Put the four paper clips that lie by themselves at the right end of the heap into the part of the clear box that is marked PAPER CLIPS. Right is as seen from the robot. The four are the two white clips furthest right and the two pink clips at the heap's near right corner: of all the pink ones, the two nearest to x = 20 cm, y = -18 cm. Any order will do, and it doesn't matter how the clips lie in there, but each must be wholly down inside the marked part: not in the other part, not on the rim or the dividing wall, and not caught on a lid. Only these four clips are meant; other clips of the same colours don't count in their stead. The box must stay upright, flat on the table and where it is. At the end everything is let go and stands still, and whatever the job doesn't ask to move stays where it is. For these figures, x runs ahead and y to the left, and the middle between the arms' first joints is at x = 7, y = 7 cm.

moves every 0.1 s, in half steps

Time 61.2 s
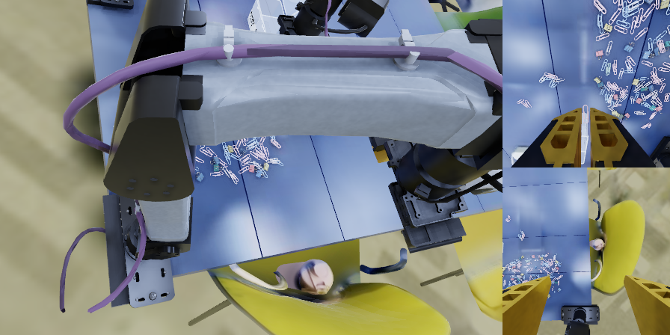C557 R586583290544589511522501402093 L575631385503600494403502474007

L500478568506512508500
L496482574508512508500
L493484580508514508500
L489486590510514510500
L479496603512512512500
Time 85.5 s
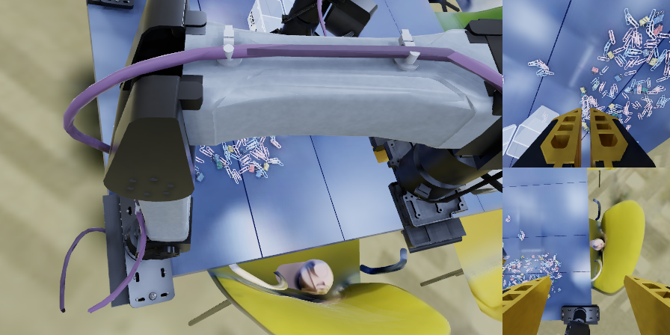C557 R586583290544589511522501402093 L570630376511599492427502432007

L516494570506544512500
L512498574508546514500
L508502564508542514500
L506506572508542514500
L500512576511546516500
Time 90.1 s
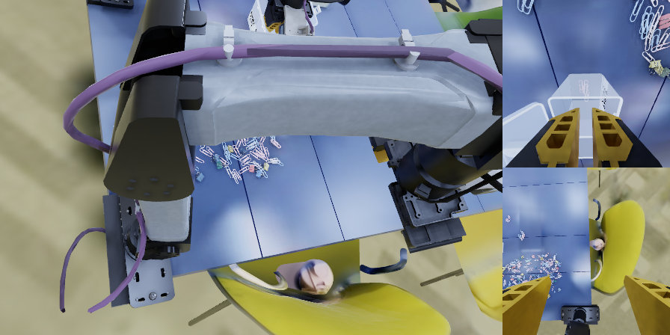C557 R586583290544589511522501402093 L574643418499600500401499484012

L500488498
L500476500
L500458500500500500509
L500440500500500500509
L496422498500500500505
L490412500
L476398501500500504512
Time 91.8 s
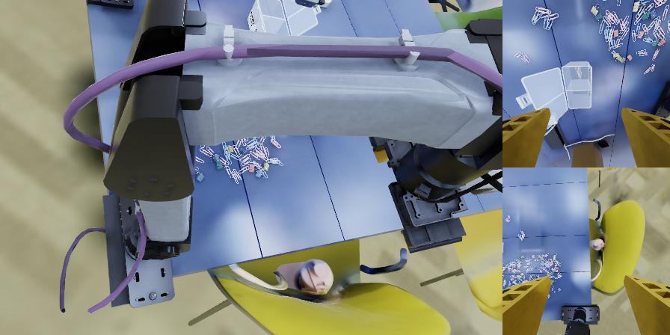C557 R586583290544589511522501402093 L569616417496600501401496485093

L480452497498496494500
L482452495498496494500
L482454495498496494500
L484460497498498494500
L486474496
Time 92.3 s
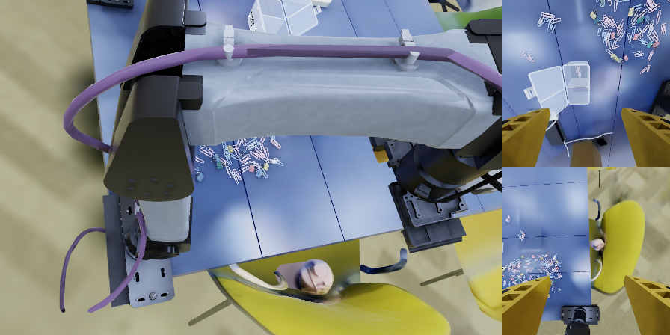C557 R586583290544589511522501402093 L568610417499600500401499484093

L492490498
L498504498
L498508500
L500508500
L500506500
L500506500
L500506500
L500506500
L500506500
L500506500
L500506498
L500506500
L500506500
L500506498
L500506500
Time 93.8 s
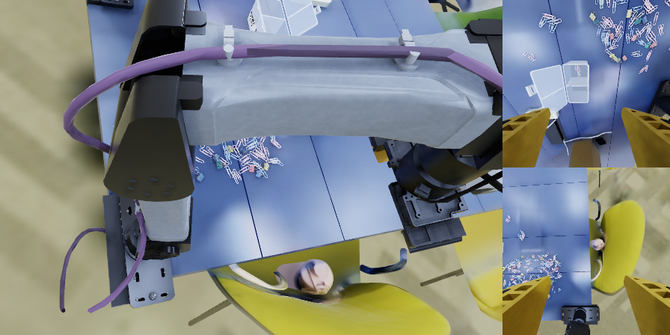C557 R586583290544589511522501402093 L567610417499600500401499484093

L500502500
L498500500
hold
hold
hold
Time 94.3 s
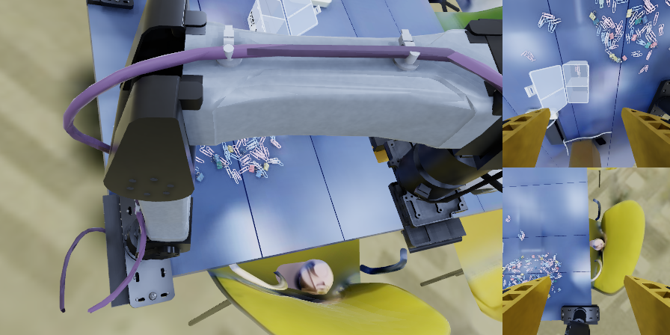C557 R586583290544589511522501402093 L567610417499600500401499484093

hold
hold
hold
hold
hold
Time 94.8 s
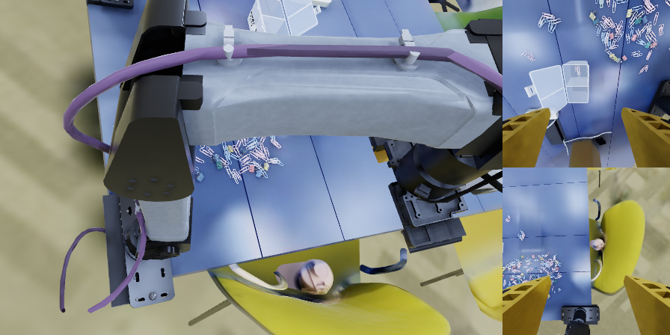C557 R586583290544589511522501402093 L567610417499600500401499484093

done
